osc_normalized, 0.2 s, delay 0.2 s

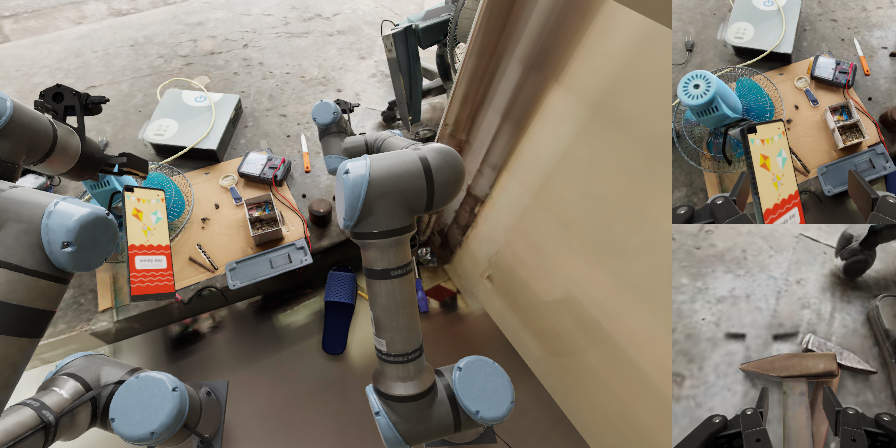R 809 -123 65, 46 -28 -84, -16 -96 23, 52. L 376 361 422, 48 0 -88, -1 -100 0, 87. Camera -112 -30 938, 57 -3 -82, -5 -100 0

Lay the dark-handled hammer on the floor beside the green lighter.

[-0.001, -0.002, -0.019, 0.000, 0.000, 0.000, -0.18, 0.000, 0.000, 0.000, 0.000, 0.000, 0.000, -0.99]
